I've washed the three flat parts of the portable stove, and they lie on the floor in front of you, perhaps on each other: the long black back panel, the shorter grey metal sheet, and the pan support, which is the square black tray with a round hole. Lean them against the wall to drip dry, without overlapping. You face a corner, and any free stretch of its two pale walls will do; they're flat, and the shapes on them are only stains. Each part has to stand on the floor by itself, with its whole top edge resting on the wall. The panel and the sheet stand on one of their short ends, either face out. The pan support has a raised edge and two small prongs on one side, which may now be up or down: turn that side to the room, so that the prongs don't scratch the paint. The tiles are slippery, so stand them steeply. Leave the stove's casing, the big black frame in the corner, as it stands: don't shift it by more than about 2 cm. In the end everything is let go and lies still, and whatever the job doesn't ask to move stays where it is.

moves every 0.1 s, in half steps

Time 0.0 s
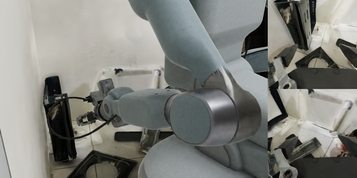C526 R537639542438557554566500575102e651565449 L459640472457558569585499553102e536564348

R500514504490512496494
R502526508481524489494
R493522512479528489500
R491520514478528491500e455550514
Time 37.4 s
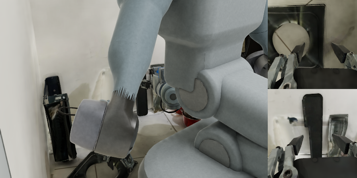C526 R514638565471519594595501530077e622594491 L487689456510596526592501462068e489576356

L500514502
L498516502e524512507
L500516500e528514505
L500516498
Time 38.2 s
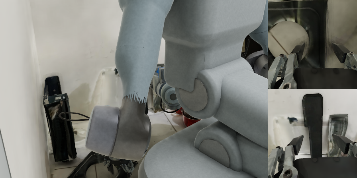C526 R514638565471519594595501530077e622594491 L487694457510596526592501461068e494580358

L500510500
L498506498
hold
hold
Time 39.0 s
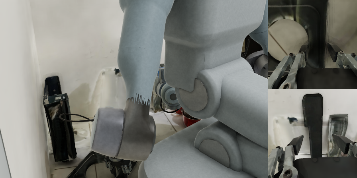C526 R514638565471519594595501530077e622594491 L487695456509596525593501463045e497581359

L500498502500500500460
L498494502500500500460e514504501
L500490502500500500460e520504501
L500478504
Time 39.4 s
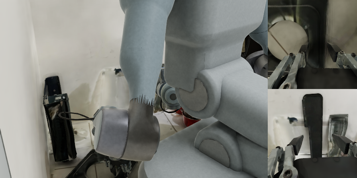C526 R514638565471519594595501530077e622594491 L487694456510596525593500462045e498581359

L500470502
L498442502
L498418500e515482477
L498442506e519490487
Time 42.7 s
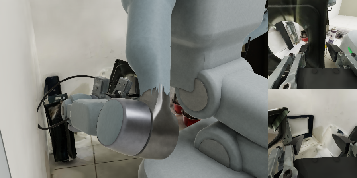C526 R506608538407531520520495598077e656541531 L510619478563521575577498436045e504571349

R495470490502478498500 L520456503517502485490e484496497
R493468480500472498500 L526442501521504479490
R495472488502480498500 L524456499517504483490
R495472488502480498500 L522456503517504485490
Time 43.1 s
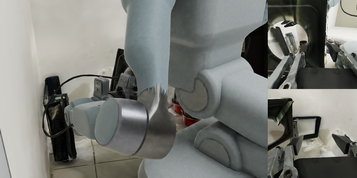C526 R505603534405532504503495600077e655534535 L514608478566503575575498434045e503571349

R493470478500472496500 L526440505523504481490e480500501
R494472492502478498500 L522452505519502483490e472494499
R494472492502478498500 L522458499517504483490
R495472484500472496500 L526442501521504479490
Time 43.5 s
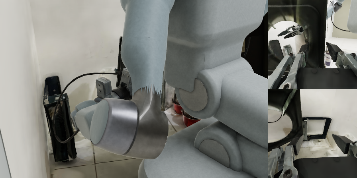C526 R505598528407535485483496598077e655530537 L519597479567483572573498432045e500572349

R494472494502480498500 L522452503517504485490
R494474494502480498500 L522452503517504485490e488508507
R495472482500474496500 L524440503523504479490e487510511
R492472494500480500500 L524456501517504485490
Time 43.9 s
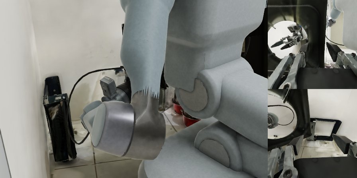C526 R504593524412537469466497594077e653531539 L524586480566465567571499430045e500574351

R493470490500476500500 L512484501506502494490
R493468482500470496500 L502494500
R487460485502470498500 L500496500
R489466489502474498500e469550510 Le484496499
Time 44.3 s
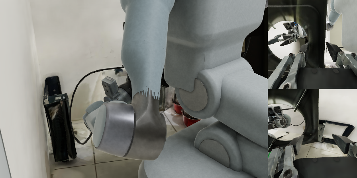C526 R503587519421538452448499585077e650537541 L524585480565464566571499429045e500575352

R490474494500480498500e472544509 Le482496499
R494482502500490500500
R496488502502492500500
R496488496500490500500
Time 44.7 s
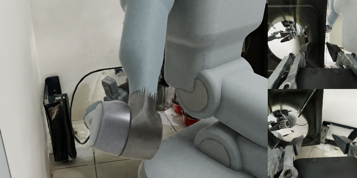C526 R502583517428539443438500578077e645544542 L524584480565463566571499429045e498574352

R494486494500490500500
R496488496500490498500
R496488496500490498500
R496488496500490500500
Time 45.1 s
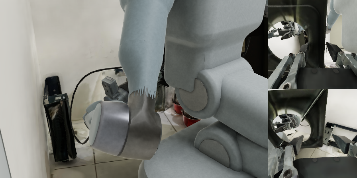C526 R502581515433540437432501573077e641547544 L524584480565463566571499429045e498574352

R496492498500492500500
R496496504
R498500506
hold
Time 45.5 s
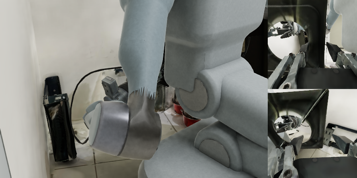C526 R501580515435540435430501571077e639549545 L524584480565463566571499429045e498574352

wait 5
R485504489
R471508481
R469506476
R477504481
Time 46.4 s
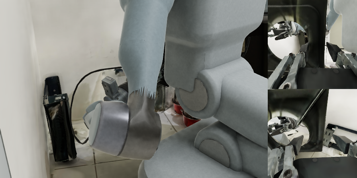C526 R497582512435540436430501571077e635553546 L524584480565463566571499429045e498574352

R481502483
R489502489
R492502492
R490504492
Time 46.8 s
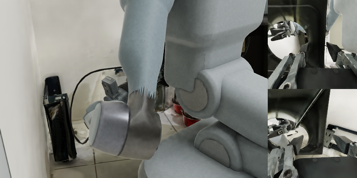C526 R494582510435540435430500571077e633555546 L524584480565463566571499429045e498574352

R491506490
R491506490
R491504490
R492502492
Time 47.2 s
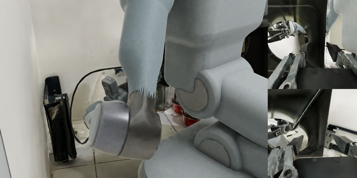C526 R493583508435540435430501571077e631556546 L524584480565463566571499429045e498574352

R496500496
hold
hold
hold
R500500496500502502460
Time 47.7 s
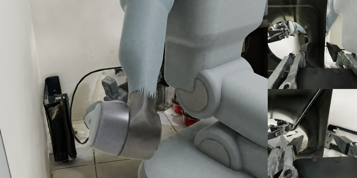C526 R492583508434540436430500571072e631557546 L524584480565463566571499429045e498574352

R500500496500502502460
R502502494500500500460
R500500498500500500460
R502500498500500500460
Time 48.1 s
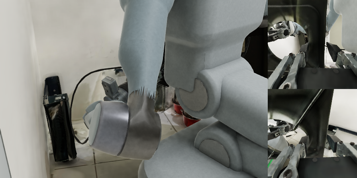C526 R492583507434539436430500572045e632557545 L524584480565463566571499429045e498574352

R502500498500500500460
R500500498500500500460 L500500500500500500525
L500500502500500498525
L500500502500500500522
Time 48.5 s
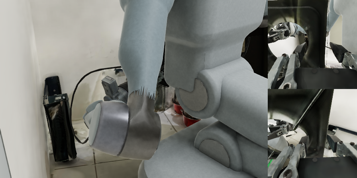C526 R492584507434540436430500572045e632557545 L524584480565463566571499429065e498574352

L502504500500500500507
L500504498
hold
hold
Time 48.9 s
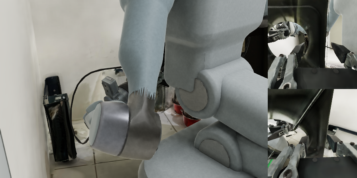C526 R492584507434539436430500572045e633556545 L524584480565463566571499429069e498574352

hold
R515510525498506502490 L485504489500496500500
R528520549498514502490 L469508478500492500500
R533530564500518500490 L465512476498492500500
R523536557498522504490 L467504482498488500500
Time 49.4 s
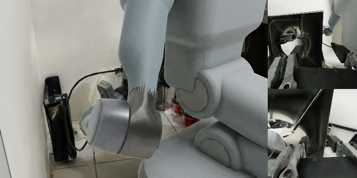C526 R496586514429538441436499577045e639552543 L520585477562462569574499432069e498572350

R515546557496528504490 L467496488498482502500
R514546545496524502490 L472492493500484500500
R512544545498526500490 L488494495500492500500
R509548551498534500490 L496496500e524504501
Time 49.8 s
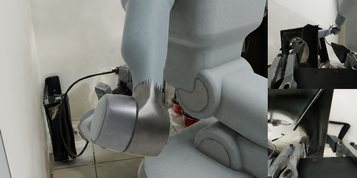C526 R498595525417534455452500588045e646548539 L514585475555463575580498440069e500568346

R512550545498536496490 Le524508505
R510546535498534494490
R506536530500534492490e521496477
R507534528500534492490e519500477
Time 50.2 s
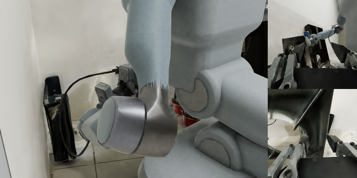C526 R500606536409539482481501598045e652546534 L514584475555463575580498440069e503569346

R503530522500534492490
R503532520500534490490
R499530518498534492490
R497534518498534492490 Le512506505
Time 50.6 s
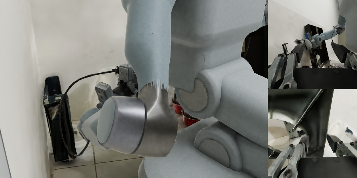C526 R500613542411545507508501600045e653550530 L514584475555463575580498440069e504569346

R495538520498534492490 Le512506505
R491540522498534494490
R489544523498534494490
R487548525498536494490
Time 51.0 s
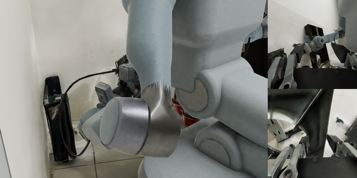C526 R499622548418550529534501594045e648563522 L514584475555463575580498440069e505569346

R485550529498536496490
R483550529498536498490
R482554535498536498490e443582435
R480556533498536498490e433580435
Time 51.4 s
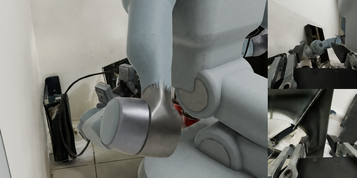C526 R496633554430552549558502581045e638580510 L514584475555463575580498440069e505569346

R482558537498538496490
R480560535498536496490
R478556537498536498490
R482558537498536496490
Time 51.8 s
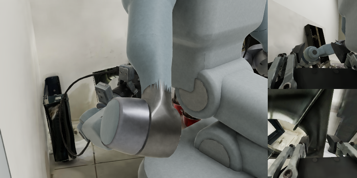C526 R492645561447555564578502563045e621593498 L514584475555463575580498440069e505569346

R480558539498536496490
R480558541500538498490
R482558545502536498490
R482558543502530498490
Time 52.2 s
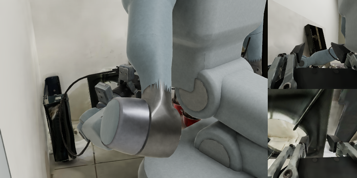C526 R489655567464557574590502543045e604599491 L514584475555463575580498440069e505569346

R486546539502522498490e433506527
R490532538504512498490e458498546
R488520539508504498490
R490516534508504500490
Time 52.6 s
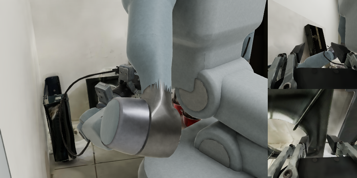C526 R487664574473555579595501532045e593600497 L514584475555463575580498440069e505569346

R491514526506502500490
R491510520504500500490e488492539
R493504520506502500490e492492546
R493500522508500500490
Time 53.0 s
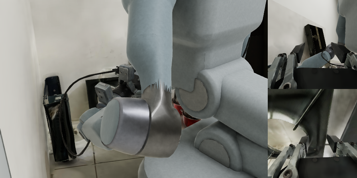C526 R486666577474553581595500530045e590599502 L514584475555463575580498440069e505569346

R491504518
R495506516504500500490
R493502518e487492527
R493498512e491494526
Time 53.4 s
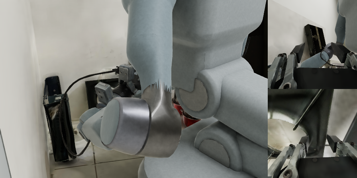C526 R485669579474552581595500530045e588598504 L514584475555463575580498440069e505569346

R495492512
R498494506
R498494506
R498492506
R498492506
R498494506
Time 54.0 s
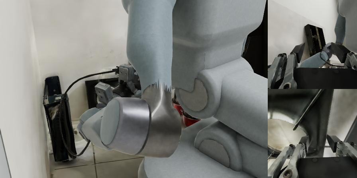C526 R485668580474552582595500531045e588598506 L514584475555463575580498440069e505569346

R498496504
hold
hold
hold
R500506504500502502490
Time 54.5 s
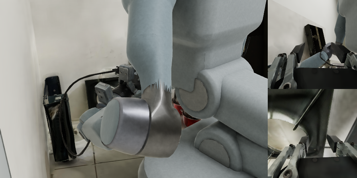C526 R484668581474551582595500530045e588598506 L514584475555463575580498440069e505569346

R500510506
R500514504
R498512502e489494517
R498512500e491494524
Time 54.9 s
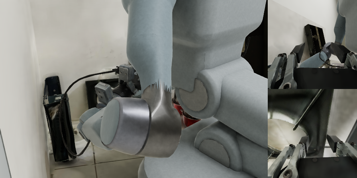C526 R484670581474551582596501529045e587598507 L514584475555463575580498440069e505569346

R498510500
R502514498
R504518496
R500500500500500500490
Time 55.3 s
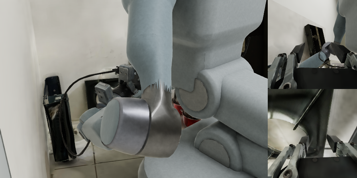C526 R483670582474549583596501530045e586597509 L514584475555463575580498440069e505569346

hold
hold
hold
hold
R500502500500500500519
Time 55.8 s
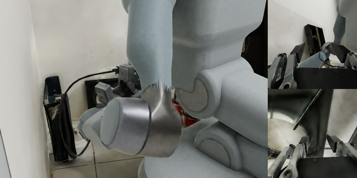C526 R483670582474550583595501530046e586597509 L514584475555463575580498440069e505569346

R500502500500500500519
R500502500500500500517
R500502500500500500506
hold
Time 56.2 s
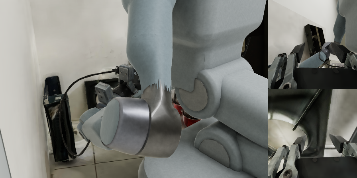C526 R484670582474550583595501530063e587597509 L514584475555463575580498440069e505569346

hold
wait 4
R511482471
R523464443
R531464431
